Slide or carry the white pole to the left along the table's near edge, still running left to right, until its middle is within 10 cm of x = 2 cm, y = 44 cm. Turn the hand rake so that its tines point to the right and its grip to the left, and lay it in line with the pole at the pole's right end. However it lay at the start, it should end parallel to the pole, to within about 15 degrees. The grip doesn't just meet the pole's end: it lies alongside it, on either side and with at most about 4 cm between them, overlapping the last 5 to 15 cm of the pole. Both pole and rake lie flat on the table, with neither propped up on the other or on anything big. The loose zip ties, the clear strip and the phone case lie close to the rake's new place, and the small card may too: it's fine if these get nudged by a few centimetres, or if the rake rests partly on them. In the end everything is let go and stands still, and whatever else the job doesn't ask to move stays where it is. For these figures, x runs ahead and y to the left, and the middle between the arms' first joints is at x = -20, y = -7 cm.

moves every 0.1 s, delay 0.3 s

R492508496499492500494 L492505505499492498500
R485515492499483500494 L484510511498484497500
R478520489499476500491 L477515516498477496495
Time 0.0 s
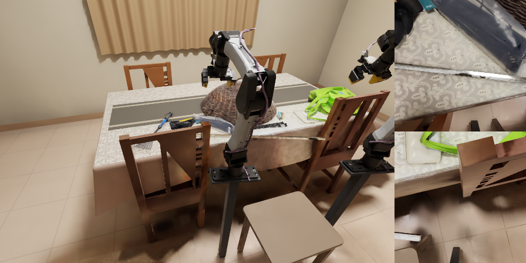C535 R695590480496589545600501507094 L517588467494588548600501509095

R473517487501471500494 L473517518498473495495
R471514488502469500491 L471517517499470494494
R471515489502469500494 L470516516499469494500
R472517489502468500491 L470516516500469494495
R472519489502468501494 L470516516500469495500
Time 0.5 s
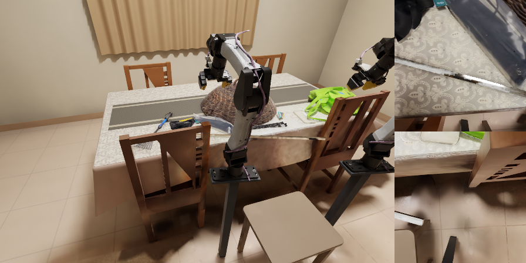C535 R691599476488592539596501526082 L512593472490589544596497527089

R474521490502468501491 L469514517501469495495
R475521491502468501494 L469513517502469495500
R477523492502468501492 L469512517503469495495
R478524492503468501495 L469510517504469496500
R480527493502468501493 L469509516504468496495
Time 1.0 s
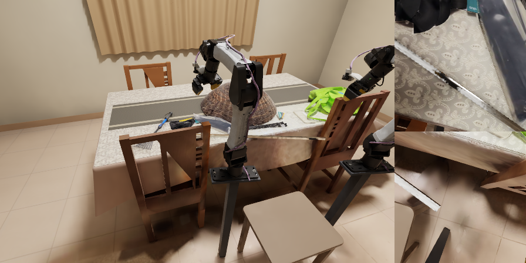C535 R682609472476592530581502559068 L502601478483592536581492559082

R481529494502468501495 L468510516504468496500
R483531496502468501493 L468512515504468496495
R484534496501468501495 L468513513504468497500
R484535496501468501493 L469513513504469497495
R485535497501468501495 L468513513504469497500
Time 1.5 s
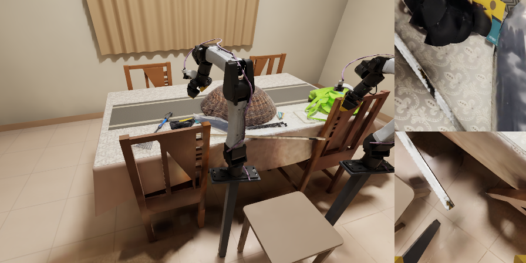C535 R676621469468593519555502584057 L492608485477593530554486583075

R485535497501468501493 L468514512505469497495
R486535497501468501495 L468515511505468497500
R488523496501476502500 L469516510504468498500
R491511496501485503500 L468516510505468498500
R494501496500492503500 L468517509505468499494
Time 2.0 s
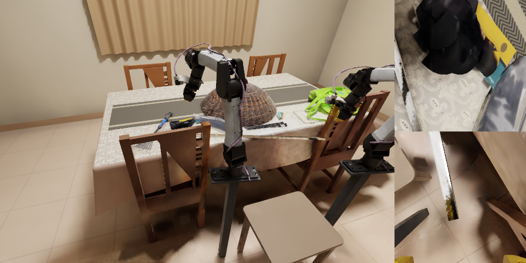C535 R673636469465594506521501598045 L482615491473593525521481596067

R494499495499495503500 L468518507505468499494
R494499493497497503500 L468519507505468499494
R494499493497497503500 L468519507505468499500
R494499492497498503500 L468520506504468499495
R494499492497498503500 L468520505504468500500
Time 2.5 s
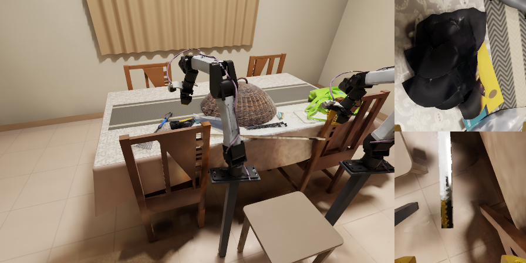C535 R672640470465594504507498600044 L472623496468593519486475596060

R494499492496498503500 L468521504504468501495
R494499492496498503500 L469522502504469501500
R494499492496498503500 L471521502504470501495
R494499492496498503500 L473519500503473501500
R494499492496498503500 L477516499502476501500
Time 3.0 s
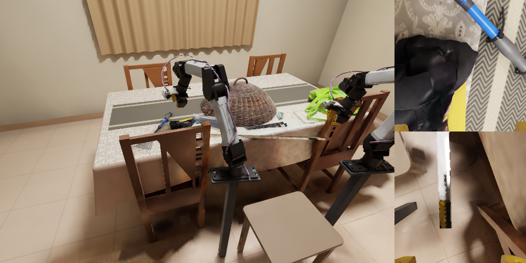C535 R672640470465594504506498600044 L462631501464592514453469583053

R494499492496498503500 L484511495500483501500
R495499492496498503500 L487509493499485501500
R496499493497499502500 L489509492498487500500
R498499496 L488510493497488500500
R499499497 L489513491496489500500
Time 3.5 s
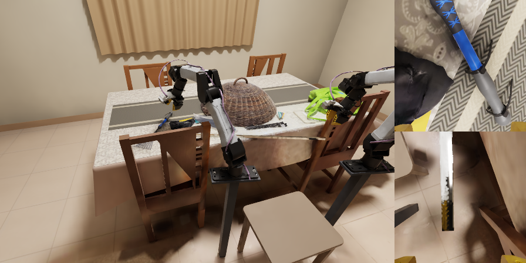C535 R671640469464593503506499600044 L454637505460591511433463565049

R499499498 L490514489495489499500
R499499498 L491514488495489499500
R499499498 L490512489496489500500
R499499498 L493510487495492500500
R499499498 L495508487495494499500
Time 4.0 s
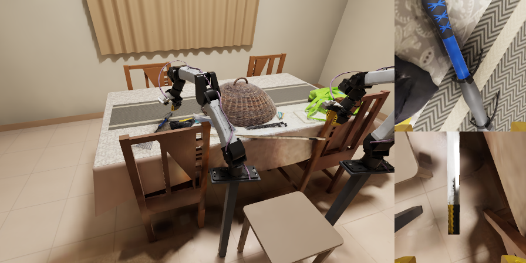C535 R671640469463593502505500600044 L451638507458590509427461556049

R500499498 L496507488495496499500
L497507488495496499500
L497508488494497499500
L497508488494497499500
L497508488494497499500
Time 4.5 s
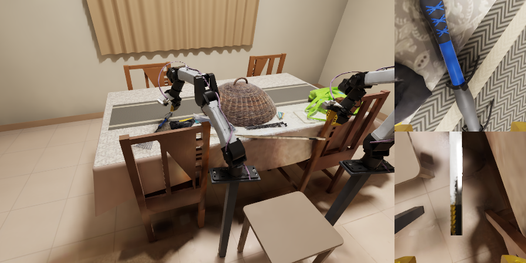C535 R670640468463593501505501600044 L450639507457590508424460551049

L498508488494497499500
L498508488494497499500
L497508488494498499500
L497508488494498500500
L497507489495498500500
L497508489495498499500
L498508488494498499500
R490508500500500498500 L491519481496495497495
R479516500500501497500 L484531474498492495495
R473522500500501495500 L479537470499490493500
R472528501500503494493 L476532474504490493500
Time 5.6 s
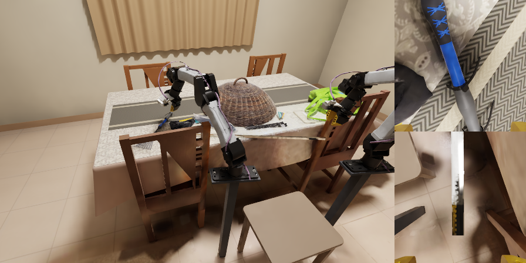C535 R670640468463593500505501600044 L449640507458590507424460551048

R473531505501506492493 L476526483508490495500
R477530507501507492500 L483525489507493495500
R480531508502507493500 L488524495507495495500
R484529510503507494500 L491523500506496495500
R486528509503506494500 L493527500504497495500
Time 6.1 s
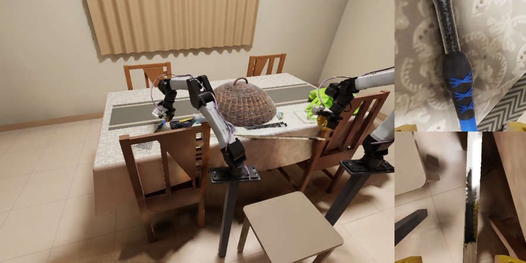C535 R658648465466594497500503600038 L441655497464593503416466542045

R490522509503505495500 L496528498501497495500
R494520508503505496500 L500525495499498495500
R497519507503504497500 L502519494498498495500
R498519505502503497500 L503514493498498496500
R499518504501503497500 L503513492498498496500
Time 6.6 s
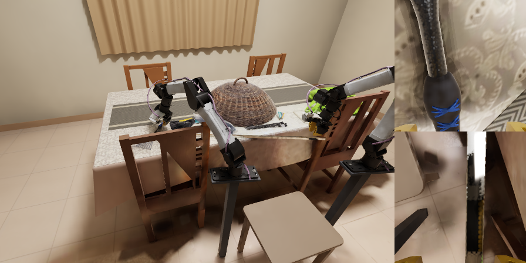C535 R651656466471596498503503600038 L437660498465593509414464536045

R499516504502502498500 L503513492497498496500
R499516504502502498500 L503513491497498496500
R499516503502502497500 L503512491497499496500
R499515503501502497500 L503512491497499496500
R500512502501502497500 L503512491497499496500
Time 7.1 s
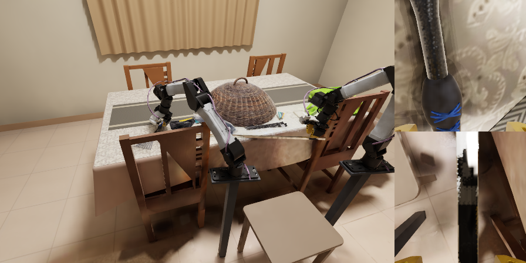C535 R649660467471596499505502600038 L437661499465593510414464535045

R502510502501502498500 L504513491496498496500
R502508501501501498500 L504513490496498496500
R503508501501501497500 L504512491496499496500
R503508501501501497500 L503512491497499496500
R503507500501501497500 L503511491497499496500
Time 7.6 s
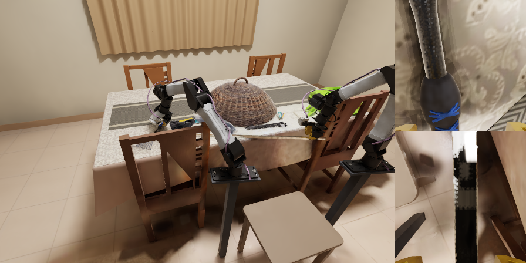C535 R648663467471596500506502600038 L437661499465593511414464535045

R503508500501501497500 L503511491497499496500
R503508500501501497500 L504512491496499496500
R503507500501501497500 L504511492496499496500
R503507500501501497500 L504511492496499496500
R503507500501501497500 L504511493497499497500
R503507500501501497500 L503509493497499497500
R503507500501501497500 L503508493497499497500
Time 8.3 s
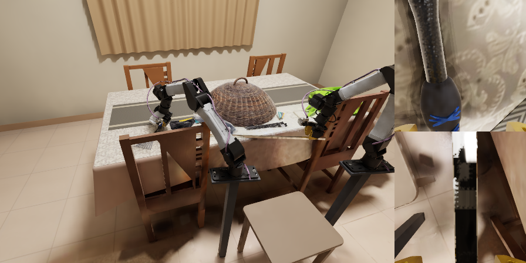C535 R648663467471596500506502600038 L436661499466593511413464535045

R503507500501501497500 L504508493497499497500
R503506500 L503508493497499497500
R502504501 L503508494497499497500
R501502502 L503508493497499497500
L503508494497499497500
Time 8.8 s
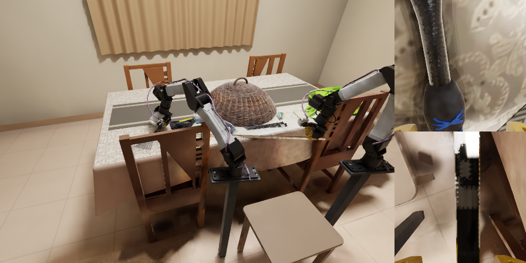C535 R649664467472596500506502600038 L436662499466593510413465535045

L503508494497499497500
L503508494497499497500
L503508494497499497500
L503508494497499497500
L502506495498499498500
L501503496
